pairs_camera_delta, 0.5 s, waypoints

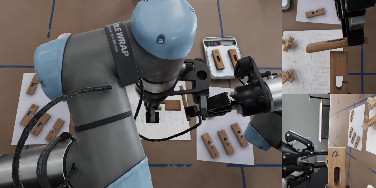R 126 45 530, -95 23 20, 26 30 92, 28. L 24 25 533, -1 35 94, -1 94 -35, 28. Camera 809, 1 -34 -94

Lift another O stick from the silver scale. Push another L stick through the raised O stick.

R: position x=-5 y=+3 z=+0 rotation rx=-1.5 ry=+0.2 rz=+0.5 grip=-28 | L: position x=+0 y=+0 z=+0 grip=-28
